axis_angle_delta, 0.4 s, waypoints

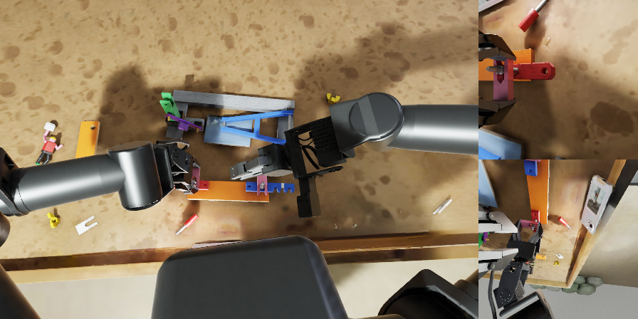R 315 -24 221, 0 79 -61, -8 61 79, 24. L 357 103 59, -3 -25 -97, 99 -14 1, 58. Camera 146 -2 848, 30 -4 -95, -11 -99 0

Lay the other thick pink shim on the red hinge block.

right position: 0.0 0.0 0.0; rotation: -0.96 -0.19 0.22 0.1; gripper: 2.6
left position: -0.1 -0.1 -0.9; rotation: -0.79 -0.48 -0.37 0.2; gripper: 4.3
